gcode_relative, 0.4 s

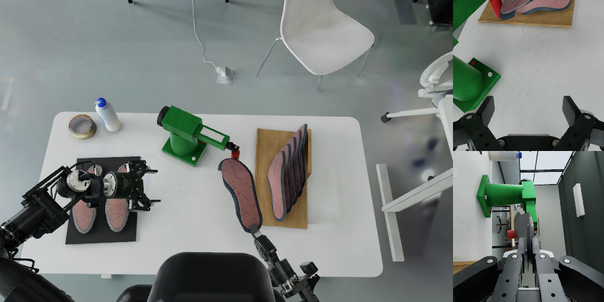R 257 -127 164, 84 53 7, -4 -6 100, 11. L 376 166 179, 23 -65 -73, -97 -17 -15, 87. Camera 67 -31 1179, 40 -1 -92, 2 -100 2

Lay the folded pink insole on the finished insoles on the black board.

T1 G91 G1 X-9.8 Y-0.8 Z1.8 A-2.0 B0.5 C2.8 S0.0
T2 G91 G1 X-10.7 Y-35.9 Z4.8 A0.0 B-2.6 C-10.3 S87.4
